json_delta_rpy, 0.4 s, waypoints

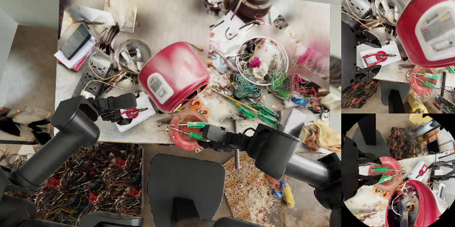R 292 26 130, 7 49 -87, 99 -14 0, 33. L 356 355 123, 15 -27 -95, -94 -33 -5, 64. Camera 228 148 975, 17 2 -99, 14 -99 0

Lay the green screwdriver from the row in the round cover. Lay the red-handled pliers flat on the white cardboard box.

{"right": {"position": {"x": 0.7, "y": 0.8, "z": 2.4}, "rotation": {"roll": 0.1, "pitch": -0.2, "yaw": 0.0}}, "left": {"position": {"x": -2.1, "y": 1.6, "z": 1.2}, "rotation": {"roll": 0.0, "pitch": 0.0, "yaw": -0.1}, "grip": 0.62}}
